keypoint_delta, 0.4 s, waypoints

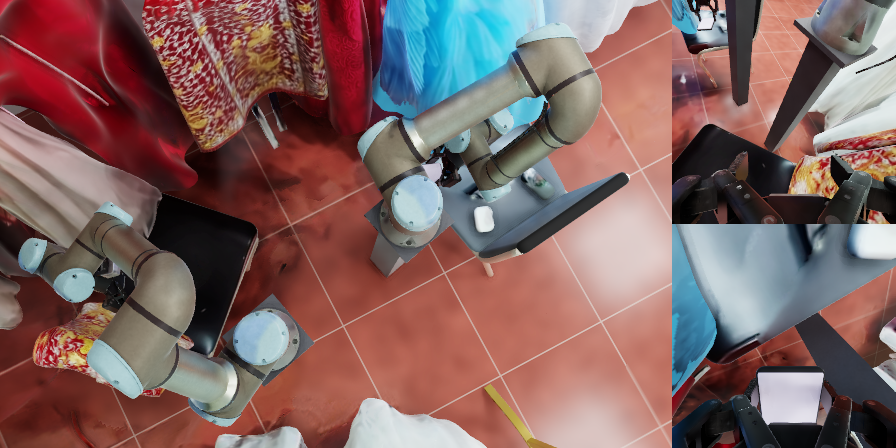R 281 2349 532, -48 83 -29, 18 -23 -96, 69. L -477 2032 170, 60 78 -18, 3 -25 -97, 87. Camera 2888, 0 99 16, 100 0 0

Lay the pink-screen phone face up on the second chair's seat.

R610540516528500522501538595 L449421363506517525544448538
